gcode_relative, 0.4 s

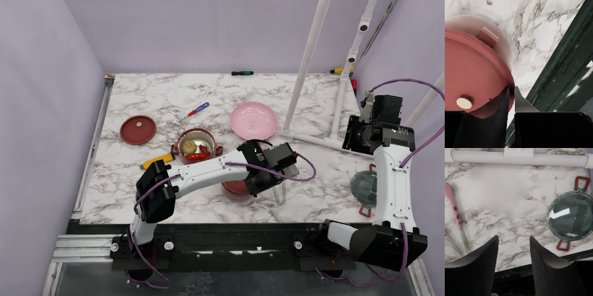R 259 -370 222, 54 -14 -83, -25 -97 1, 39. L 151 -66 129, 12 -24 -96, -93 -36 -3, 7. Camera -169 51 972, 49 -2 -87, -1 -100 1

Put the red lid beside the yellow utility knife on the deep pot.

T1 G91 G1 X0.0 Y0.0 Z0.0 A0.0 B0.0 C0.0 S38.1
T2 G91 G1 X0.0 Y-0.1 Z0.4 A0.2 B0.1 C-0.1 S0.0
